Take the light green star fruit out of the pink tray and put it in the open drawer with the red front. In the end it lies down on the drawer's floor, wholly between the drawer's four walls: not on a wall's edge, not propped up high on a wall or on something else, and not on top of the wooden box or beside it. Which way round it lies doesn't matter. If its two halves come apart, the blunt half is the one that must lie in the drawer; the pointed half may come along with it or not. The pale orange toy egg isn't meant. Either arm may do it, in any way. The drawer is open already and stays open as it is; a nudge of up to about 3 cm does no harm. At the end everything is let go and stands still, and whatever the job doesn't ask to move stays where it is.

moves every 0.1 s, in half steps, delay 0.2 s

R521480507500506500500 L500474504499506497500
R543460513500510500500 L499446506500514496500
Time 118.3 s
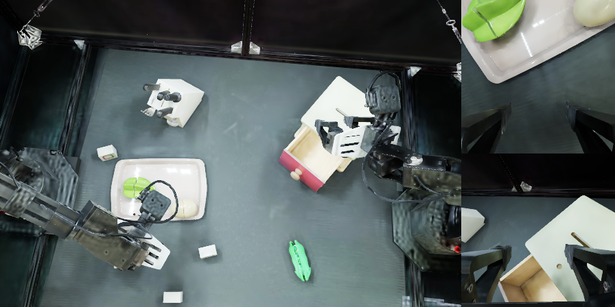C572 R553690333463563568407470478063 L446727271484596521413476543063

R555446520499514502500 L500434513498526490500
R556440523501516503500 L500436521499536486500
R542446520500514504500 L500454521499532486500
R528456515500510504500 L500470521499524488500
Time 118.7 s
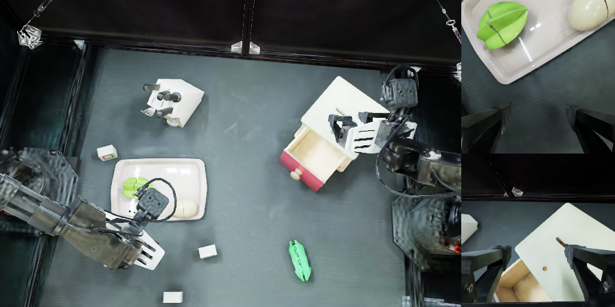C572 R562684334469564570405472483063 L446718273491597522419480555063

R520462513501508503500 L500480518500520491500
R519462512503508504500 L500482518500518491500
R513468509503506504500 L501484514499516493500
R514468512503504504500 L501486516499516493500
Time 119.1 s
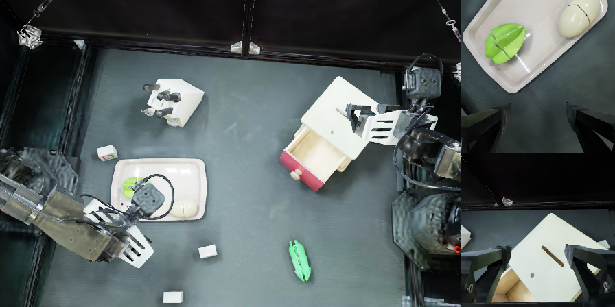C572 R567680336472564571405472488063 L445714276498597522425484564063

R516466513501504503500 L500490521499518493500
R519464515501506503500 L501490523500520491500
R518464514503508504500 L503490524500518491500
R511470510503506504500 L503492520499512493500
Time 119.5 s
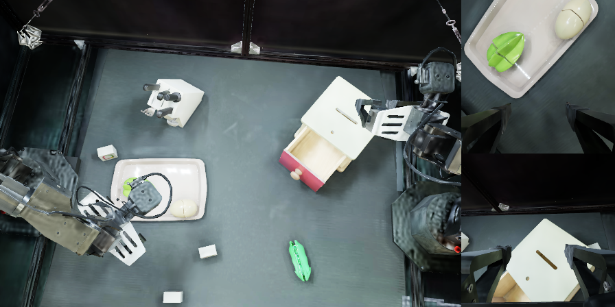C572 R571676337474564572405472491063 L445712278504598521432487572063

R511470510 L503494520499514493500
R514466512501504503500 L503496524499518493500
R519464515501508503500 L503498529500520491500
R518466514503508504500 L501498528500518491500
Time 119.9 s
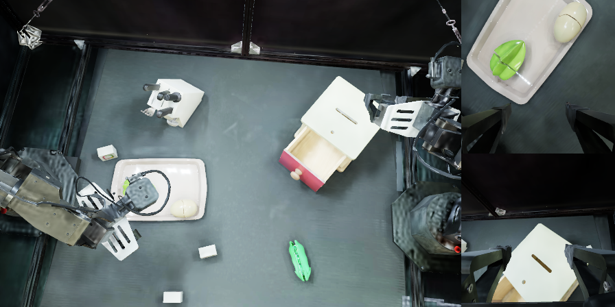C572 R575673338476564573404472493063 L444711281510597520440490579063

R519466512503506504500 L501500528498520490500
R519464512503506504500 L502500530498522490500
R520464513501506503500 L503502533499524488500
R512468511 L502502526500516491500
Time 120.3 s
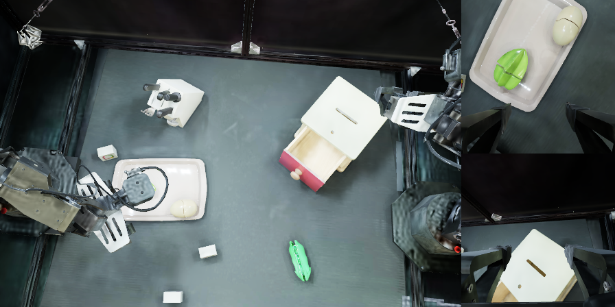C572 R579669339479564574404471497063 L444712285517597518450493587063

R512468511503504504500 L500504525500516491500
R512470511503504504500 L500506525500520491500
R514468512504506502500 L501506528500522491500
R511472510504504502500 L502506522499516493500
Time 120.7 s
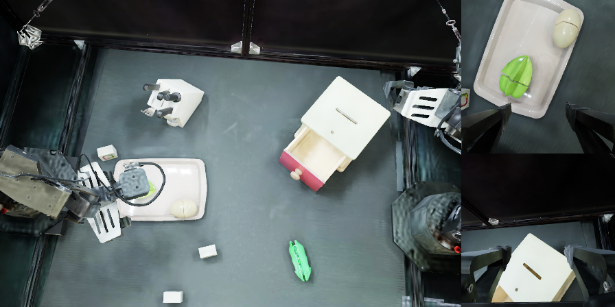C572 R582666340480565574404471500063 L443712289524596514462496592063

R506474510504502502500 L503506520499514493500
R506476510503502504500 L501506519499516493500
R506476510 L501506519499516493500
R506476510504504502500 L501506519499514493500
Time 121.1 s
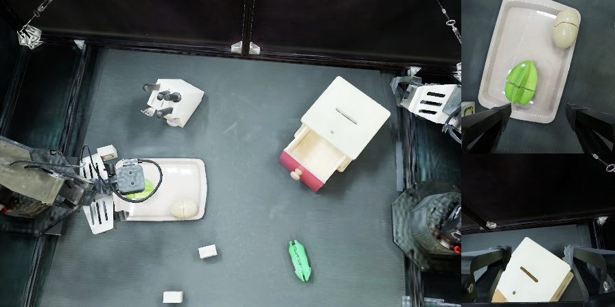C572 R585664340482564574404471501063 L443713292530595511473497596063

R503476508 L502506517498512495500
R503476508 L503506515498512495500
R503478508 L501506514498510495500
R503480508 L503506511498510495500
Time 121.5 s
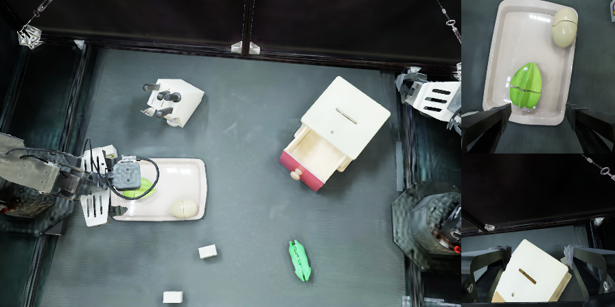C572 R586663341483564575404471503063 L442714295534594507483498598063

R501480507 L503504511498508495500
R498482508503502504500 L502504510498508495500
R500482509 L502504510500508496500
R501482507 L503504508500506496500
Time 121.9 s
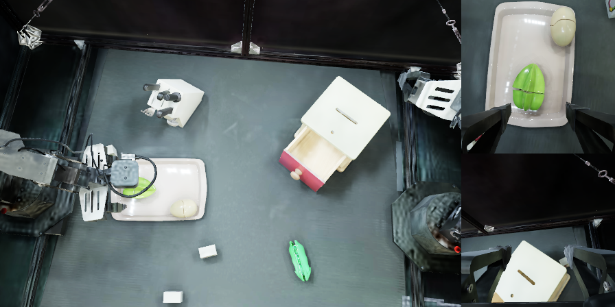C572 R587662341483564575404472503063 L442715297537593504490499599063

R499482506 L504504509500506496500
R496482507 L503502508
R496484507 L503502508499502497500
R498484508 L503504506499506497500
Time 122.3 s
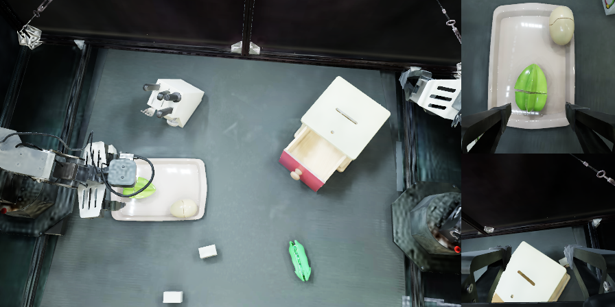C572 R588662341484564575404471504063 L442716298539592503495499600063

R499482506 L504504509499506497500
R497488505 L503504511499506497500
R498492504 L504504509497506496500
R501496503 L504504509497506496500
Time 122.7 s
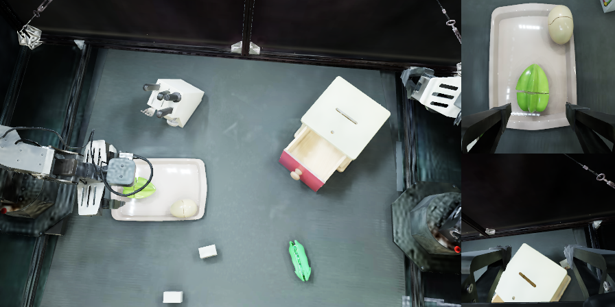C572 R588660342483563576405470504063 L442717299540591501499499600063

L504504509498504495500
L503502506
L503500506
L504500505
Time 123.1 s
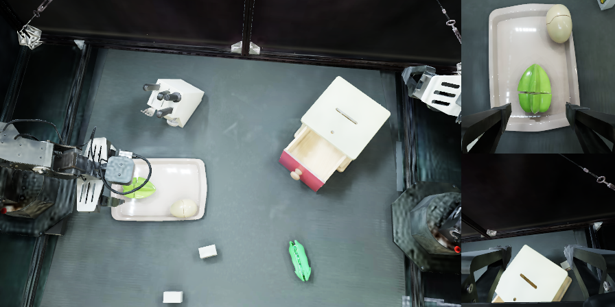C572 R588659342483563576405470504063 L442717299542591498504500600063

L504500505
L504500505
L504500505
L503498504
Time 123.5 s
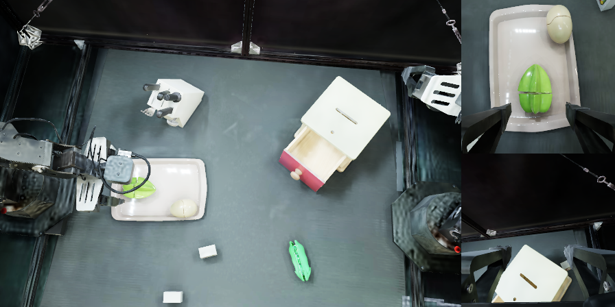C572 R588659342483563576405470504063 L442717300543590498504501600063

hold
hold
hold
L504508500
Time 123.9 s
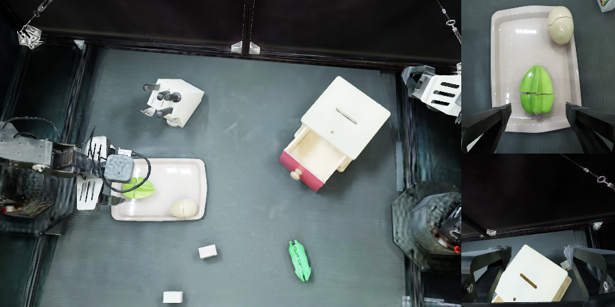C572 R588659342483563576405470504063 L442717300543590498504500600063

L504516500502502501500
L505520503
L504524502500504500500
L504524502
L504522502
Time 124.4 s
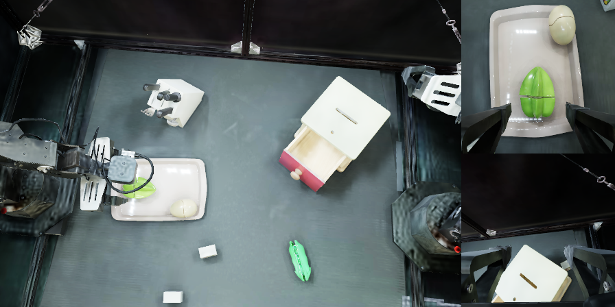C572 R588659342483563576405470504063 L443719300543590498505500600063

L501518503500502500500
L500516500
L498518499
L498516499
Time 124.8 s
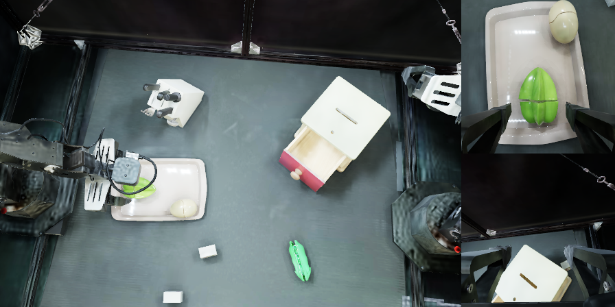C572 R588659342483563576405470504063 L444723301544590497507500600063

L499514497
L499514497
L498514499
L498512499
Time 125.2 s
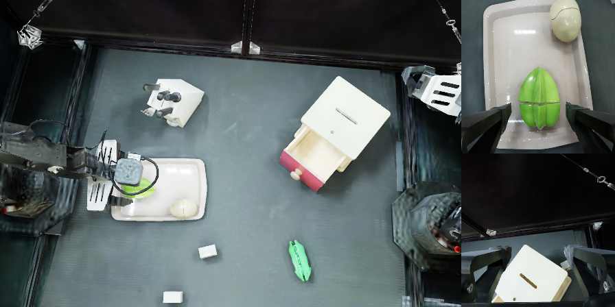C572 R588659342483563576405470504063 L445725301544590497506500600063

L498510499
L497508496
L496510498
L496510498
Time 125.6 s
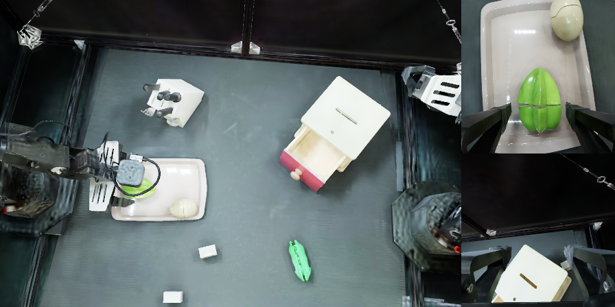C572 R588659342483563576405470504063 L445727301544590497507500600063

L496510498
L496510498
L497510496
L497510496
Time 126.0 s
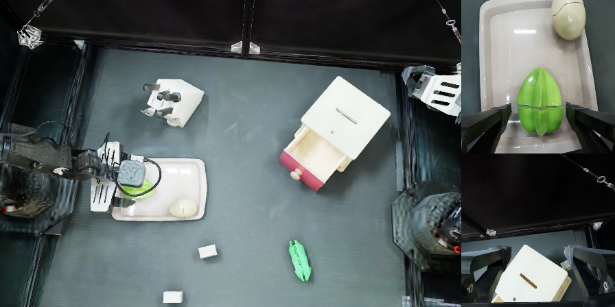C572 R588659342483563576405470504063 L445728301544590497506500600063

L497510496
L497510496
L495506497
L495504497
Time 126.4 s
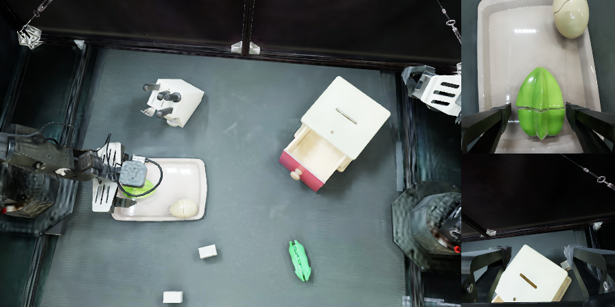C572 R588659342483563576405470504063 L446730301543590498506500600063

L495502497
L495502497
L495502497
L497500496
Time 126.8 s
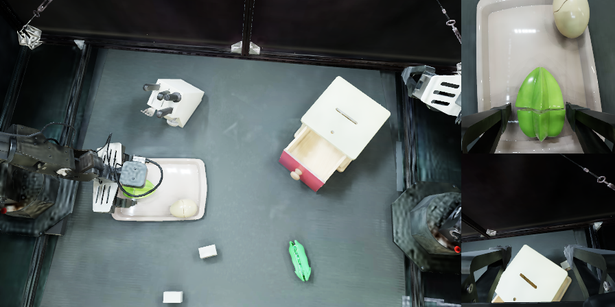C572 R588659342483563576405470504063 L446730301543590498506500600063

hold
hold
hold
hold
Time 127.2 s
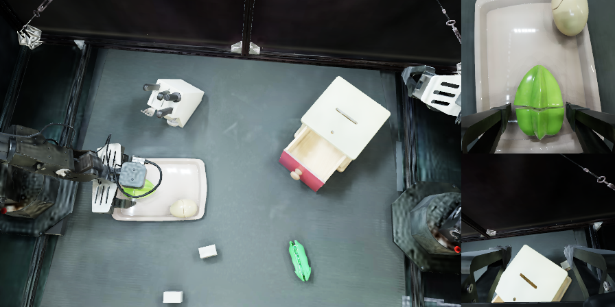C572 R588659342483563576405470504063 L445730301543590497507500600063

hold
L500500500499498502495
L500500500500500500495
L503500499500500500492
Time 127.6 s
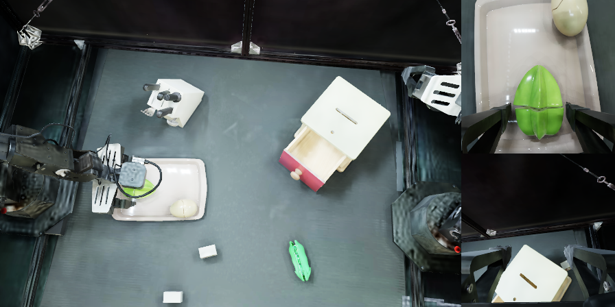C572 R588659342483563576405470504063 L445730301543590497506500600062

L502498501500500500492
L502500501500500500492
L502500501500500500492
L502500501500500500492
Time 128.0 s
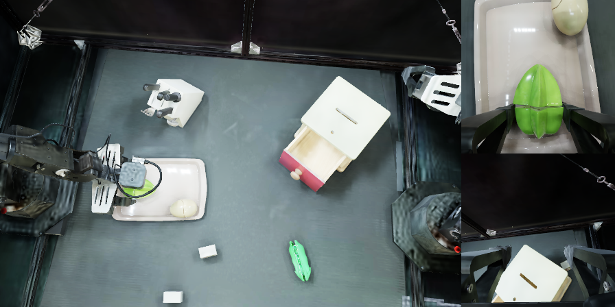C572 R588659342483563576405470504063 L445730301543590497506500600052

L502500501500500500492
L502500501500500500495
L504498502500500500495
L502500501500500500506
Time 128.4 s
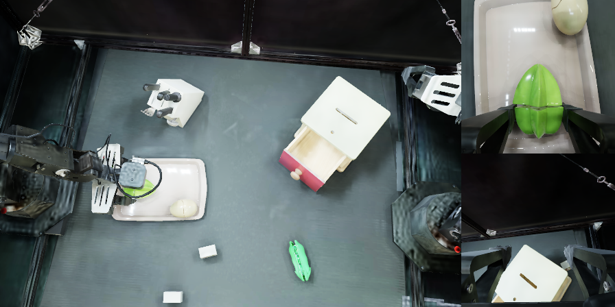C572 R588659342483563576405470504063 L445730301543590497506500600049

hold
hold
hold
L504498502
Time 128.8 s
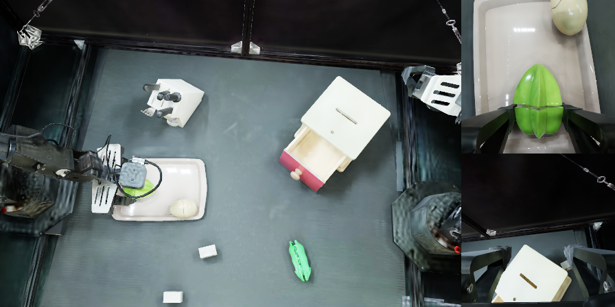C572 R588659342483563576405470504063 L445730301543590497506500600049

hold
L504458502503502499500
L508416502504504500500
L520394504510514503500
L533392506514520503500
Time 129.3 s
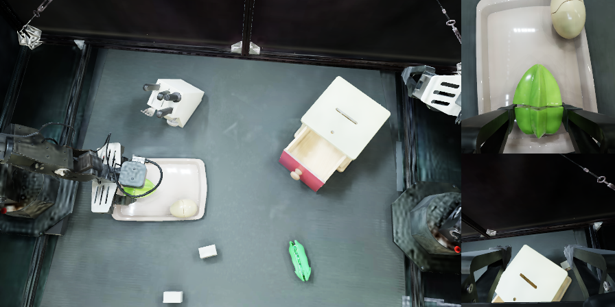C572 R588659342483563576405470504063 L446724301543590497506500600049

L548400507520528506500
L563404509525534509500
L546438506517524507500
L522470500510512503500
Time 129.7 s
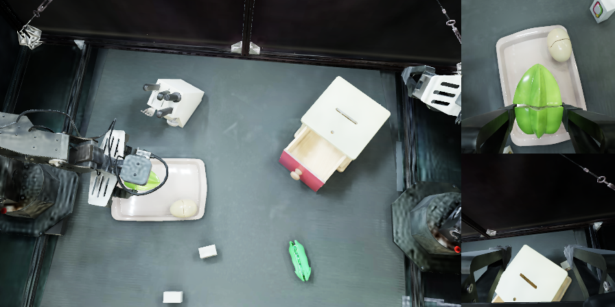C572 R588659342483563576405470504063 L452709302540592500519491598049

L507490499
L502496496
L502496496
L502496496
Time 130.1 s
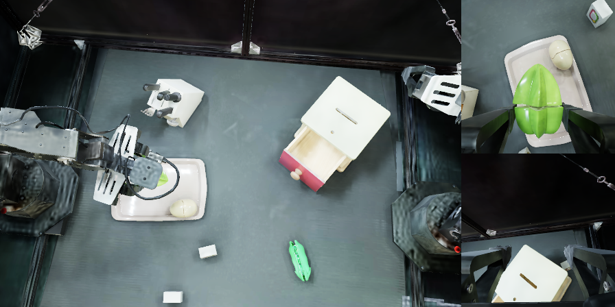C572 R588659342483563576405470504063 L456704303538593503527486595049

L504496497
hold
hold
hold
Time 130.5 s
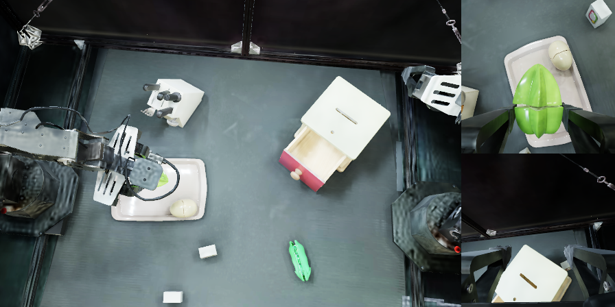C572 R588659342483563576405470504063 L456703303538592503527486595049

hold
L504496502
L515492506504506500500
L531486510512516499500
L549482514518526500500
L566476517524536501500
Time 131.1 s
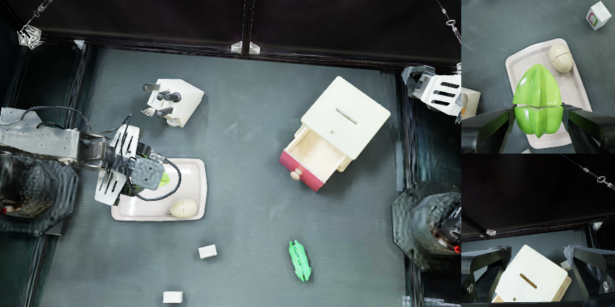C572 R588659342483563576405470504063 L458702303539592503529484594049

L580472520530544500500
L596470524536550501500
L609468526539554503500
L618466528543558505500
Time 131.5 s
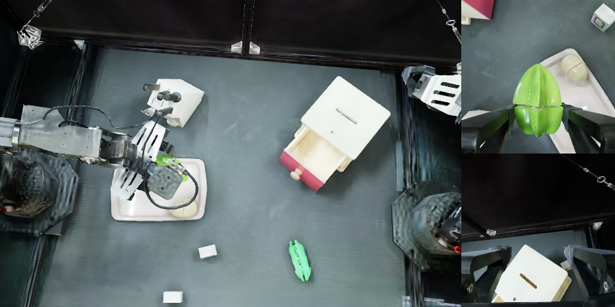C572 R588659342483563576405470504063 L472698306540591509553468579049

L626468528546560504500
L631470526549560506500
L635474523551562506500
L636476522553562507500
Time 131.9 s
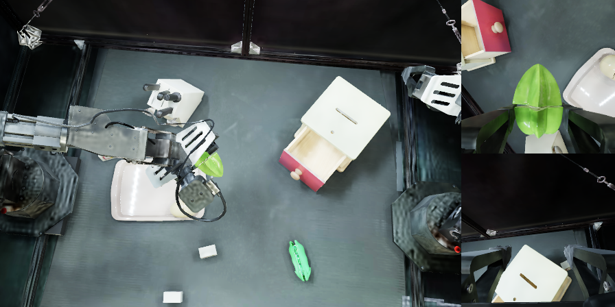C572 R588659342483563576405470504063 L494693311543588519578453542049

L636480522554562508500
L631484522556560509500
L624488518555556511500
L616488516554552513500
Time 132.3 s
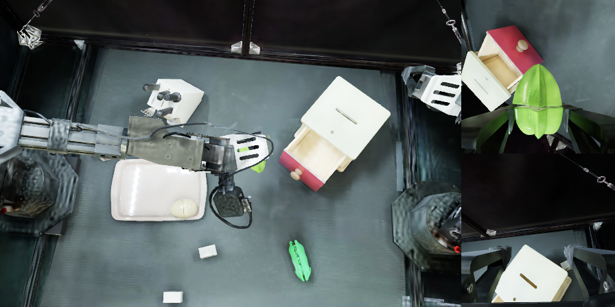C572 R588659342483563576405470504063 L515691315547584528588452498049

L604492512553548512500
L594494511548544512500
L583492510546540511500
L570492510540534510500
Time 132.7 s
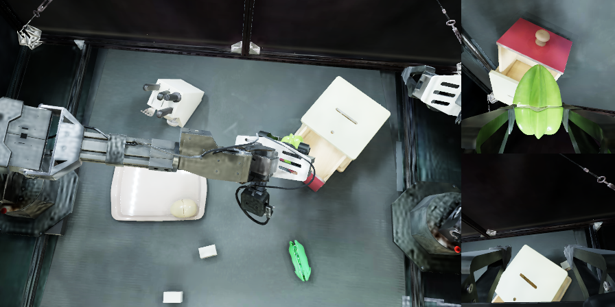C572 R588659342483563576405470504063 L536693317551577538583467455049

L560490507537528508500
L546488506530522507500
L534484504522516505500
L519482503515510501500
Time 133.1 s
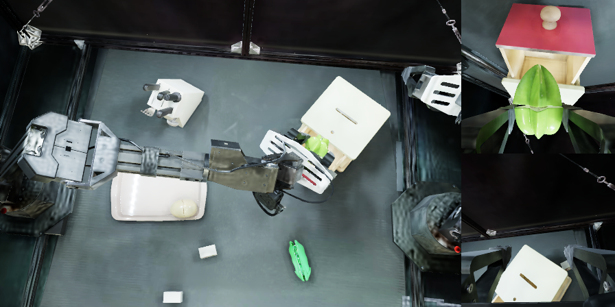C572 R588659342483563576405470504063 L548696318554572545573487433049

L509476505507504499500
L504474502
L499476502
L498476504
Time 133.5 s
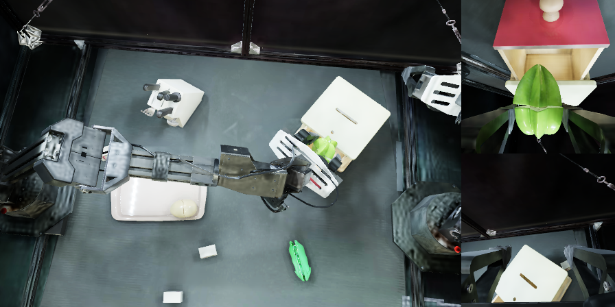C572 R588659342483563576405470504063 L552697318554570547569494428049

L499476502
L497478501
L498478504
L499478502
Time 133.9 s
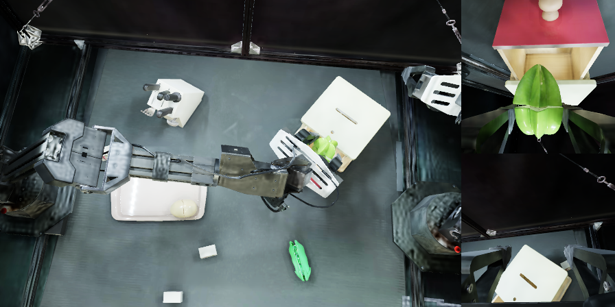C572 R588659342483563576405470504063 L552697319554570547569495428049

L500482500
L500488500
L499494502
hold
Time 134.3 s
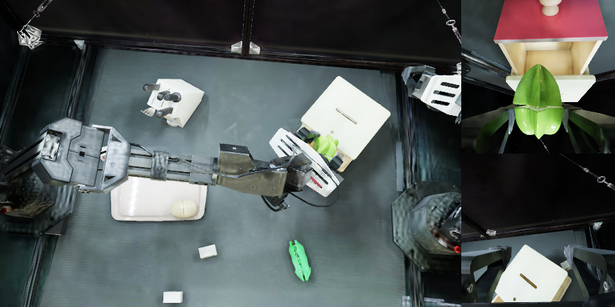C572 R588659342483563576405470504063 L552694319555569547569494428049

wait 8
L500514500
L499526502
L499538502
L498544504
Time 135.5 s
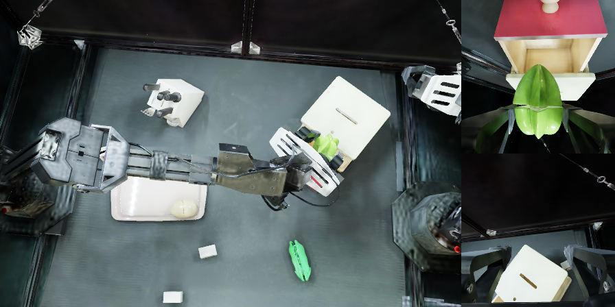C572 R588659342483563576405470504063 L552694319555569547569494428049

L498546504
L498552504
L496556503
L496562503497498505500
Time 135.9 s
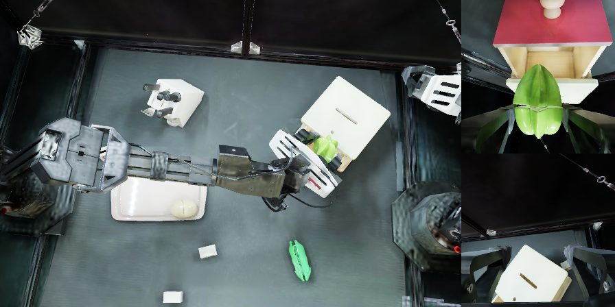C572 R588659342483563576405470504063 L552697319557568547569493428049

L495564504496498507500
L496562503496498507500
L496558503496498507500
L495556504499498506500
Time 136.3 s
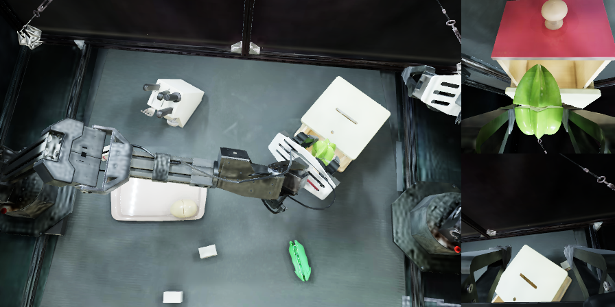C572 R588659342483563576405470504063 L552701318557568546569492428049

L495552504499498506500
L495552504499500506500
L495550504497500505500
L494548506497498505500
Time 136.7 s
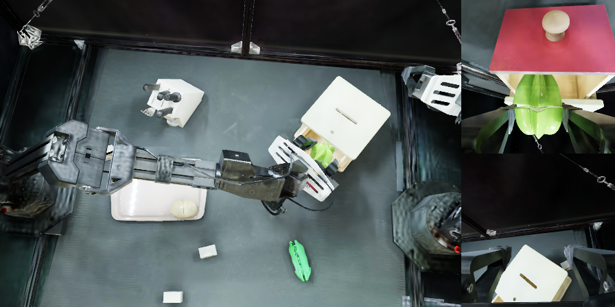C572 R588659342483563576405470504063 L552705318556569546568492428049

L494548506499498506500
L493546505499498506500
L494542506494498511500
L494542506490498515500
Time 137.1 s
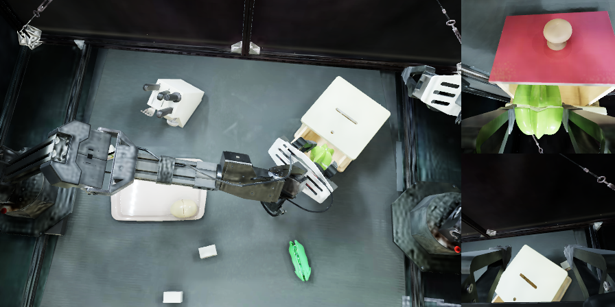C572 R588659342483563576405470504063 L553707317556569545568492427049

L496538507487498516500
L498534512486498513500
L498532512486498513500
L499532511489498512500
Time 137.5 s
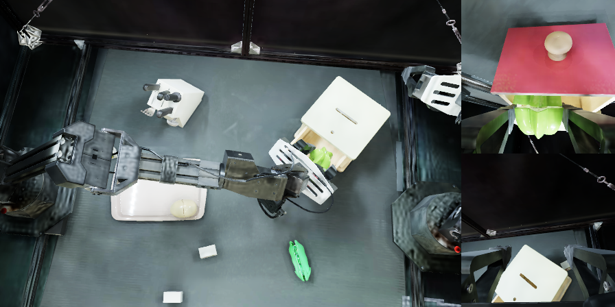C572 R588659342483563576405470504063 L552710316553574541568492427049

L499532511490498511500
L500534509490500511500
L500532509489502512500
L501532512489502512500
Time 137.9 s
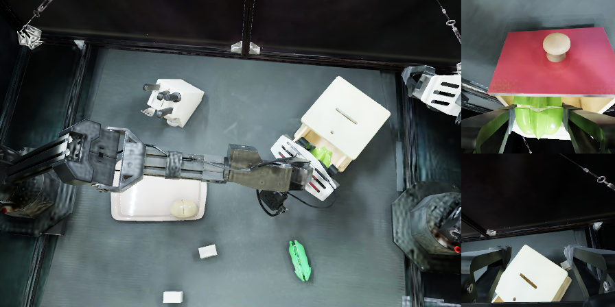C572 R588659342483563576405470504063 L552711317549579536568492427049

L502530513489500512500
L501530512493500510500
L498530508490502511500
L498530508488504514500
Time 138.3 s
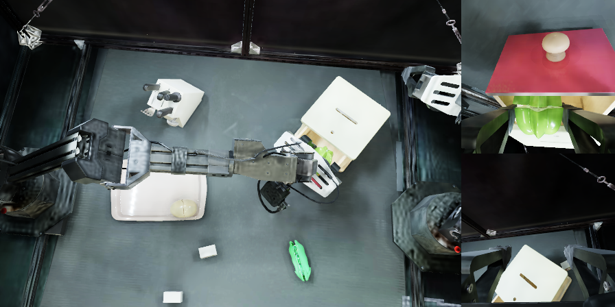C572 R588659342483563576405470504063 L553712317545584531567492426049

L499528506490502511500
L499526506494498506500
L500522504
L498522504
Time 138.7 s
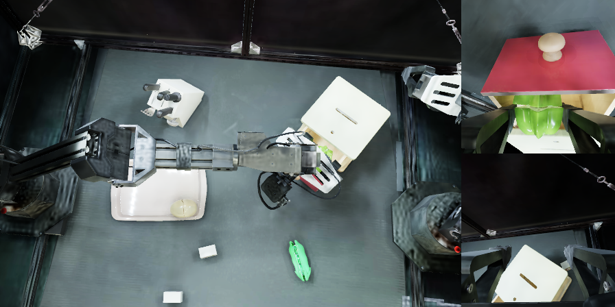C572 R588659342483563576405470504063 L553713318542587526565491425049

L499524506
L499524506
L499518502
L500510500
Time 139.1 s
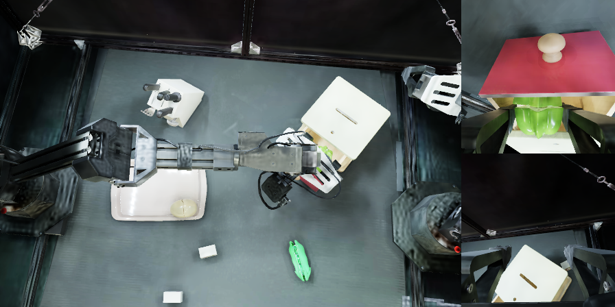C572 R588659342483563576405470504063 L553715318541587526566492425049

L499504502
hold
hold
hold
